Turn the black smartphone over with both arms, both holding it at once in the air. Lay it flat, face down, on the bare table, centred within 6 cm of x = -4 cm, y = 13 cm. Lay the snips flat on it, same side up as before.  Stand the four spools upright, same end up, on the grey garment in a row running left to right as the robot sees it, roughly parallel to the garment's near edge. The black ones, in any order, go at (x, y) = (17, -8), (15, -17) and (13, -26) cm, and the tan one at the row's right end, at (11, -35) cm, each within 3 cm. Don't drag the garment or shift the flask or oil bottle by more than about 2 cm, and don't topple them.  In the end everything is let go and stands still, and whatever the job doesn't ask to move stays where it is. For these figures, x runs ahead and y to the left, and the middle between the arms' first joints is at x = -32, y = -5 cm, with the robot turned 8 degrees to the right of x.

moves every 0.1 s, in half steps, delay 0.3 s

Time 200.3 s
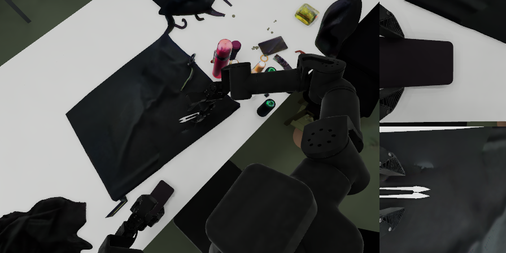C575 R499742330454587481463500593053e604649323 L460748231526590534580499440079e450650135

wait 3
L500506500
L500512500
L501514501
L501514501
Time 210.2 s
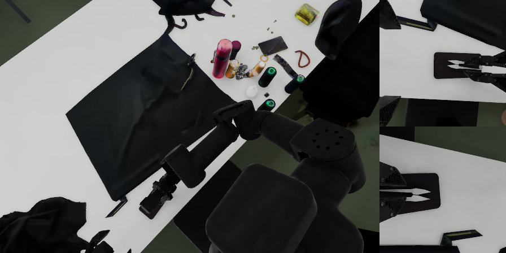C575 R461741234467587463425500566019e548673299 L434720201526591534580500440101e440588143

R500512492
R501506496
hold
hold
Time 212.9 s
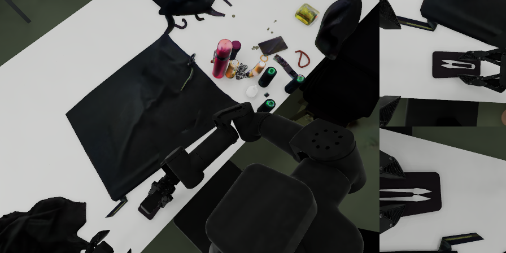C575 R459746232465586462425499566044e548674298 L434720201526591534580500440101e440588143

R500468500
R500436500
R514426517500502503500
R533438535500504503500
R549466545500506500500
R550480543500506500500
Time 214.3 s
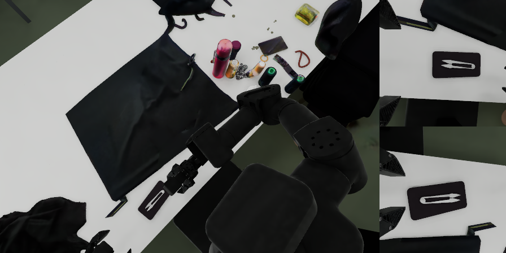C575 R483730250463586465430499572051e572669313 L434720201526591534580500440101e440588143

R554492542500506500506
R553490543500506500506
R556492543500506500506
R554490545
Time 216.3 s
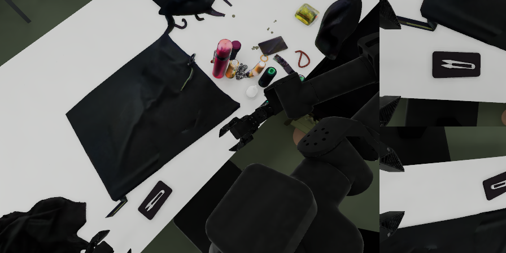C575 R538720294457586472445499583066e630606315 L434720201526591534580500440101e440588143

R560496548503508497500
R560494545501506499500e495452486
R561494546500506497500e492456489
R563496548500506497500
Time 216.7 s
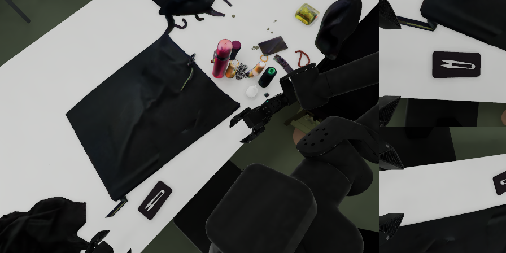C575 R549718303456586474448499586071e631595311 L434720201526591534580500440101e440588143

R559494546500506497505
R561494546500506497505
R557492548501506499506
R559494549501508499500
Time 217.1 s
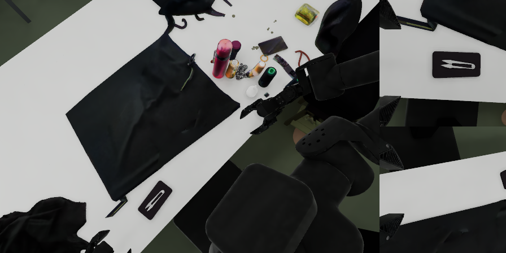C575 R561717311456586475451500587072e631588308 L434720201526591534580500440101e440588143

R557494548501508499500
R559494546501506499500
R556492546501506499500
R556492546501506499500
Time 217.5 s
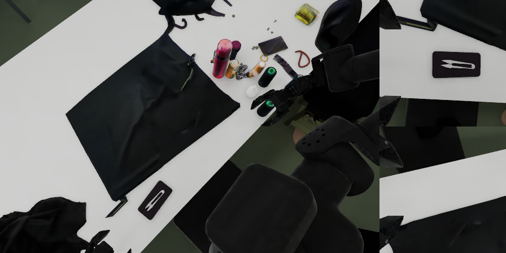C575 R572715320455586477455500589078e631585306 L434720201526591534580500440101e440588143

R535496530
R529498527501504499506
R528496526500504500506
R531498526
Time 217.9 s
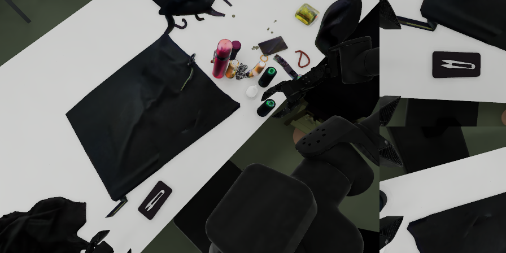C575 R582714328455587479458500591078e632585305 L434720201526591534580500440101e440588143

R521498519e494502508
R515504516501504501500e496504510
R513508513
R511510509
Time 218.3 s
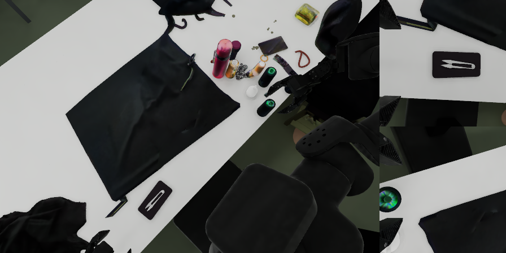C575 R587713332455587479459500591083e632586305 L434720201526591534580500440101e440588143

R510508510
R511508509
R510506510
R508506509
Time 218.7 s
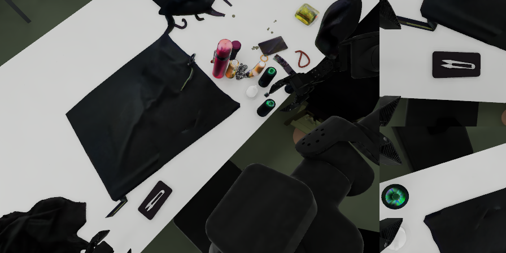C575 R590714334454587481460500592083e632587306 L434720201526591534580500440101e440588143

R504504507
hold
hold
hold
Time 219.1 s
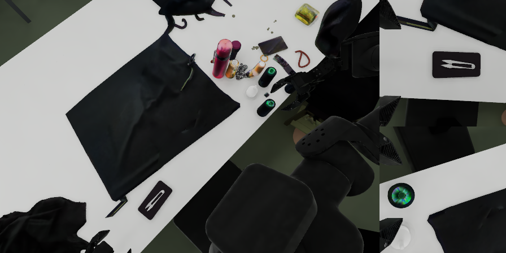C575 R592715336454587481460500592083e632589307 L434720201526591534580500440101e440588143

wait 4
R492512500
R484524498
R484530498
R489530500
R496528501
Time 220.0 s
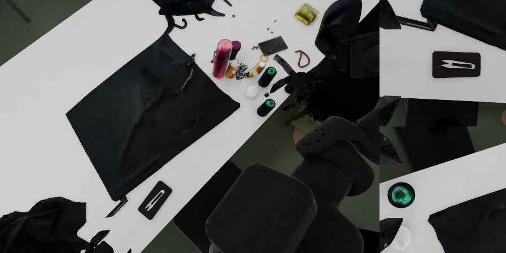C575 R591718336454587481461500592083e632591308 L434720201526591534580500440101e440588143

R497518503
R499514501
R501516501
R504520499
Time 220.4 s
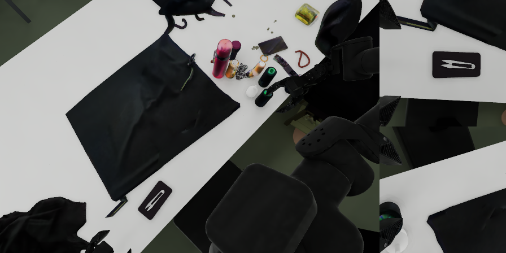C575 R589723336454586480461500592083e632595310 L434720201526591534580500440101e440588143

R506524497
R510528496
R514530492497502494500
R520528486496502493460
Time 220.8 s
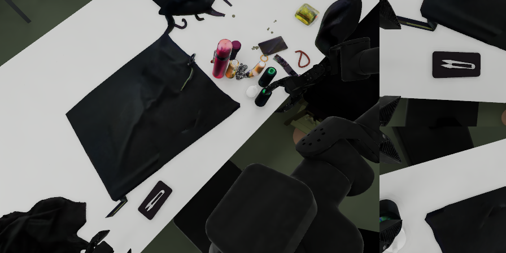C575 R587723337452585481461497592089e632596310 L434720201526591534580500440101e440588143

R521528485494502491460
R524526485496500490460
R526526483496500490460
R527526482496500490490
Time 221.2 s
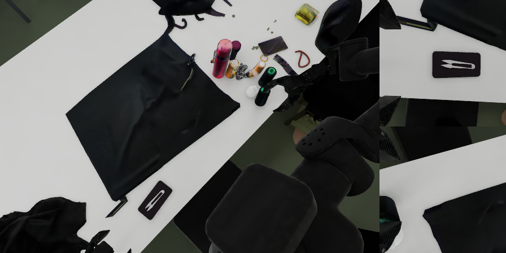C575 R585724338450585482461496592091e632597311 L434720201526591534580500440101e440588143

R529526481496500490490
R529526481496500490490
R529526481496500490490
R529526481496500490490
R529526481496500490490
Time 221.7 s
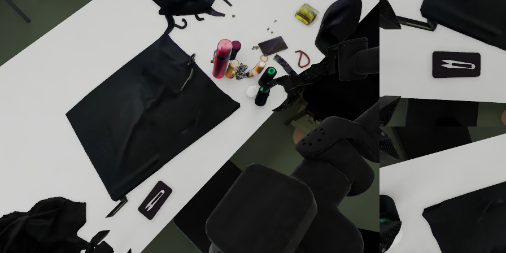C575 R585724338450585483461496592091e632598311 L434720201526591534580500440101e440588143

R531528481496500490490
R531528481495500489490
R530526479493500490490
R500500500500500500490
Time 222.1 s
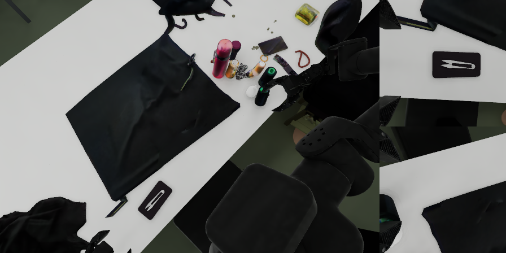C575 R585724339450585483461495592090e632598311 L434720201526591534580500440101e440588143

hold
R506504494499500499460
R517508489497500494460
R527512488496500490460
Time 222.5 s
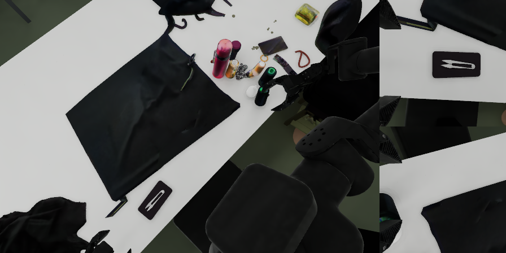C575 R583722340448584484461494592076e632597311 L434720201526591534580500440101e440588143

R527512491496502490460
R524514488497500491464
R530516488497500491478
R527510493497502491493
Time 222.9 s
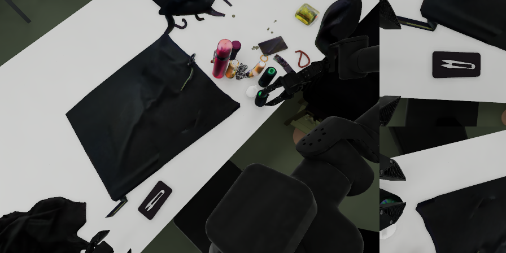C575 R581720340447583483461493592023e632596310 L434720201526591534580500440101e440588143

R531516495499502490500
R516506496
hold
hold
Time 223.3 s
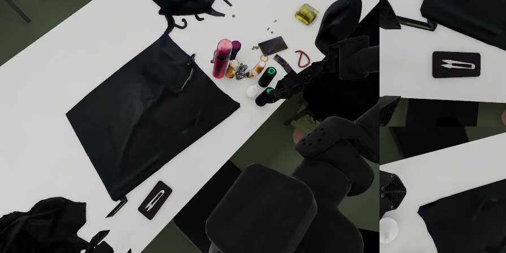C575 R585721338450585482461496592000e632596310 L434720201526591534580500440101e440588143

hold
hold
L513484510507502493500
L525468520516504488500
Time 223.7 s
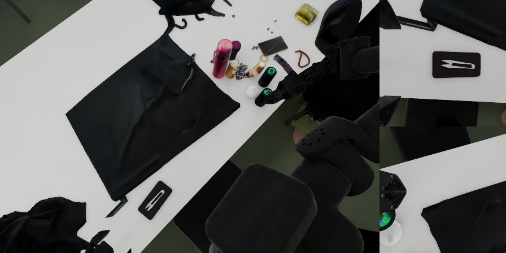C575 R585721338450585483461496592000e632595310 L434720201526591534580500440101e440588143

L529458527520502483500
L535452530524504479500
L536448532526504478500
L535450530524504479500
L536450532524504479500
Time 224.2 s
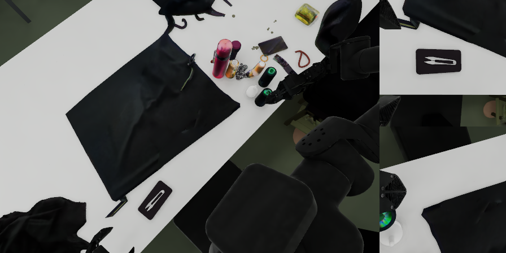C575 R585721338450585483461496592000e632595310 L441711206538581545577499436101e441589141

L538448533526504478500
L538448533526504478500
L536450532524504479500
L536450532524504479500
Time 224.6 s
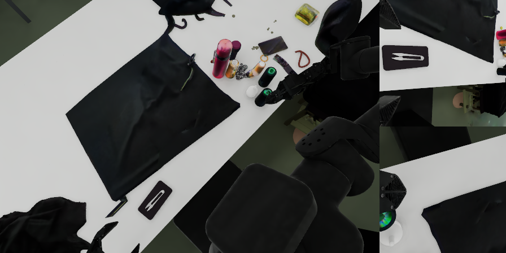C575 R585721338450585483461496592000e632595310 L449701212550566556575499434101e441592138

L538448533524504476500
L521470519514502486500
L506494506
hold
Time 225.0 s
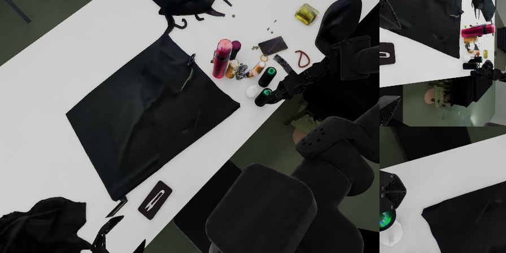C575 R585721338450585483461496592000e632595310 L458688220563542565572500430101e441598136

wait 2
R500478503500504500514
R501456504500510500507
R504464513499522499517
R504482516499530499512
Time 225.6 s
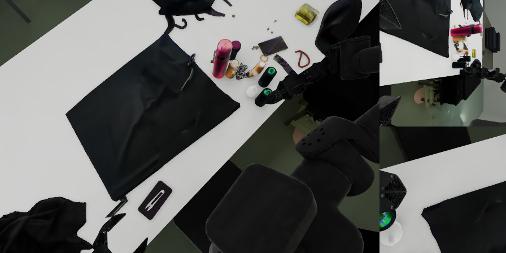C575 R585720338450585483462496592001e632594310 L459688221564540566572500430101e441600136

R504494513499532499523
R507498513496534499517
R505498511496534499524
R507498513497532497517
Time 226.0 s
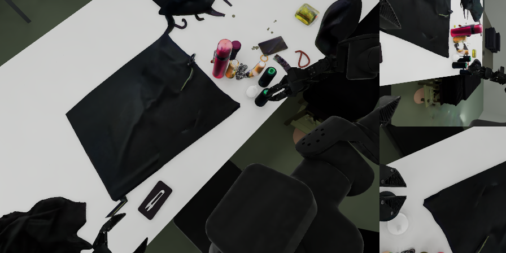C575 R585714342448585493482496598021e632587306 L459688221564540566572500430101e441600136

R505498511497532500525
R505500514497534500518
R505502511497532497525
R503498511499528499518
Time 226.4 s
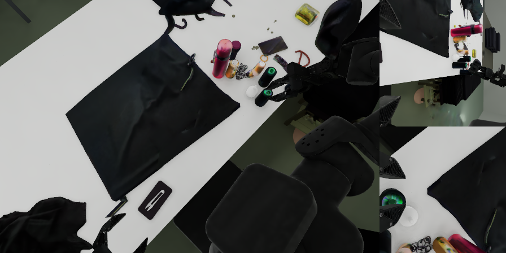C575 R586714345449586503503498600045e631584305 L459688221564540566572500430101e441600136

R498498510499520501511
R500504508499516501515
R501508507499518499512
R500512506499520499509e494500508
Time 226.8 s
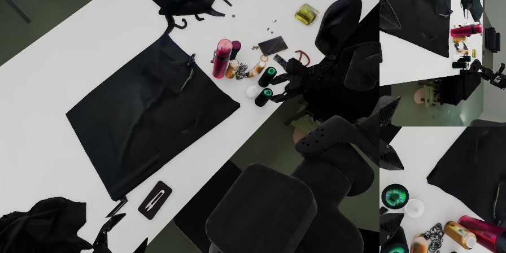C575 R587714348451586513525499597071e631582304 L459688221564540566572500430101e441600136

R497506503499510501500
R497504497
hold
hold
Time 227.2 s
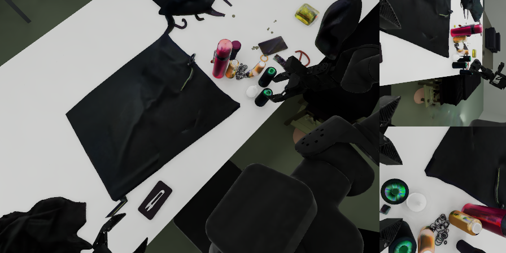C575 R588715350454587519537500593084e631582304 L459688221564540566572500430101e441600136

hold
R500514500
R501524499
R503532497
R504532499
R503528497
